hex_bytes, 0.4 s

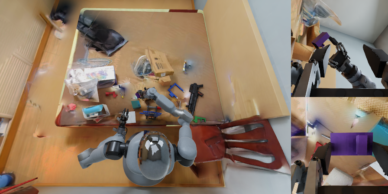R -67 1282 454, -46 86 23, 50 47 -73, 62. L -184 1252 286, 22 -15 96, -39 -92 -5, 55. Camera 1454, 1 95 32, 100 -1 0

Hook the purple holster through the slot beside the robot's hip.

3BB7F979D7C453BD38CA68008008008008008006E6
